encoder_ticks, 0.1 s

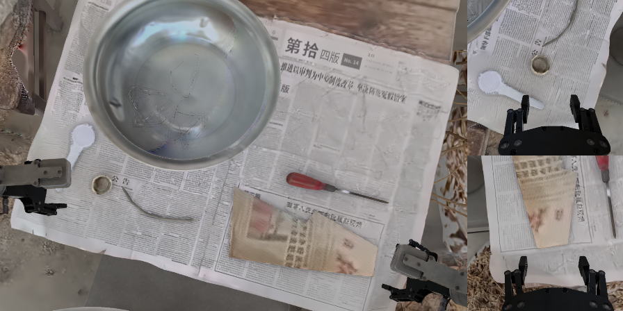R joints 32 79 -69 -86 24 -10 54, 302 -355 85, 3 52 -85, 100 -7 -1, 68. L joints -37 91 80 -121 -36 21 -27, 250 265 109, 17 -41 -89, -93 -37 0, 55. Camera 234 -70 1137, 16 5 -99, 31 -95 0
2417,2947,1268,1072,2316,1936,2666,68,1629,3082,2954,674,1643,2292,1737,55

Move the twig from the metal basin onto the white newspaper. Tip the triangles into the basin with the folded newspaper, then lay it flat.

2417,2947,1268,1072,2316,1936,2666,69,1628,3082,2952,674,1643,2291,1736,56
